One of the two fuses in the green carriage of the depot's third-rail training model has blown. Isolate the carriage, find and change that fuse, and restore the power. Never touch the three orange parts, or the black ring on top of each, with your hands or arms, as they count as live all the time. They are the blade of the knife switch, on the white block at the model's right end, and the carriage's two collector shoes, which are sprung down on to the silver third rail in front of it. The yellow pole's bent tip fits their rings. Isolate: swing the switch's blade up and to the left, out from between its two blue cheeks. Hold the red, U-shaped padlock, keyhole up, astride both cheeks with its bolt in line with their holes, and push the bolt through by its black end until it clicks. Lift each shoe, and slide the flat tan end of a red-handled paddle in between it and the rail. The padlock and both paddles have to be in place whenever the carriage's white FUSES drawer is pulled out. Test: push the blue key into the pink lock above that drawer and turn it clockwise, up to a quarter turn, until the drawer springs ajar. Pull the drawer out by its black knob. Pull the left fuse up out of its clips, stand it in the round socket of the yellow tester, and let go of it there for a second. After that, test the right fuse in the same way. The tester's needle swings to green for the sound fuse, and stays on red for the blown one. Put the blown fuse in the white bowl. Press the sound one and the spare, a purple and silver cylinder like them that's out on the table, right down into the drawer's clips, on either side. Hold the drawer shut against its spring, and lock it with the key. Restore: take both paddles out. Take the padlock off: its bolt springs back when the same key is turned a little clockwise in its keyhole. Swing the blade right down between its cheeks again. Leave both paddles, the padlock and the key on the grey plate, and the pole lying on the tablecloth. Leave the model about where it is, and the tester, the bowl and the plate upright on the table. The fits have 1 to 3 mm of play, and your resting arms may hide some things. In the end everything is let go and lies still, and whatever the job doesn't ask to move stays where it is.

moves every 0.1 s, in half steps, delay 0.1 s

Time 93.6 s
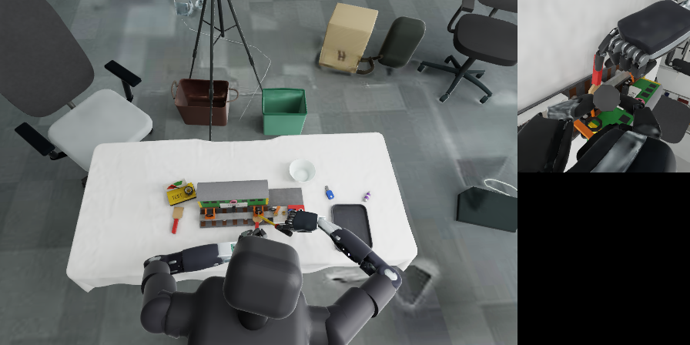C563 R532771333420558513440420490019e608739282 L507786331514554583599501483026e425753289

L447478460498498501506
L452484473498498501505
R500500487 L447488483
R501498474e513482490 L436486488498496501500
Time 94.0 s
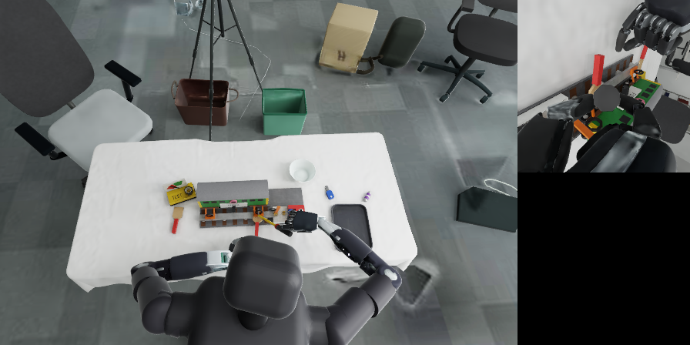C563 R532771332420559513440420490019e609739281 L498782325513555582599501484028e416750284

R500498467e515480486 L427484493
R501496482 L456492495
R500484483 L453496501498496501500
R499474476 L438494502
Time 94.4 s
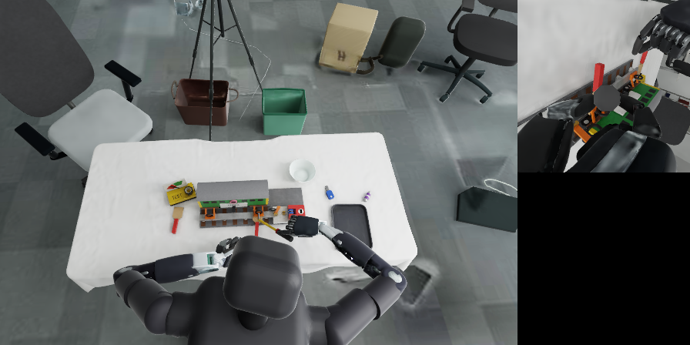C563 R533770327420559512440421490019e611736279 L487780324511556582599501486028e406743280

R501470474 L424494502498496501500
R501482484 L453498501
R499502486 L454500505
R500516480 L440498508499498498500
